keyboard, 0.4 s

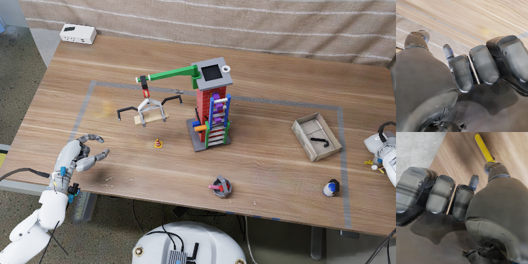R 629 1060 474, 53 85 -3, -9 2 -100, 19, tips -47 -148 232, -45 -172 231, -20 -143 134, 1 -143 131, 21 -149 124. L -309 971 472, 66 62 42, -54 0 84, 30, tips -66 145 219, -65 184 219, -32 149 122, -11 151 120, 9 156 112. Camera 1116, 0 88 48, 100 0 0

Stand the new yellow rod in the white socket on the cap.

R> d9 f5 s2 k1 z3 L> z2
